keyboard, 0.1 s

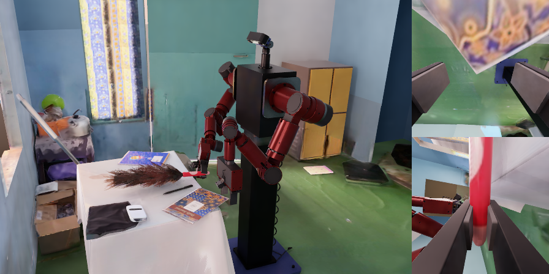R -10 721 1491, 4 17 -99, -18 97 16, 13. L 92 724 1288, 0 100 0, -35 0 94, 78. Camera 740, 0 34 94, 100 0 0

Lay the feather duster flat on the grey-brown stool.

R> a1 r5 w1 k1 j1 x13
